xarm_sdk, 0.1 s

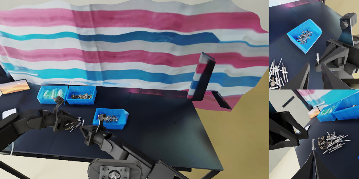R 386 205 91, 46 88 -14, 61 -43 -67, 3. L 401 232 129, 26 -82 -51, -76 -50 41, 21. Camera 4 -29 883, 62 1 -79, 5 -100 3
right.set_servo_cartesian([386.5, 205.0, 91.2, -102.0, -47.1, -18.9])
right.set_gripper_position(24)
left.set_servo_cartesian([401.1, 231.8, 128.8, 141.2, -49.3, -25.4])
left.set_gripper_position(181)

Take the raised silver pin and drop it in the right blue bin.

right.set_servo_cartesian([411.1, 173.6, 97.9, -116.1, -52.2, -7.1])
right.set_gripper_position(0)
left.set_servo_cartesian([413.2, 241.4, 120.4, 159.4, -45.4, -40.8])
left.set_gripper_position(190)
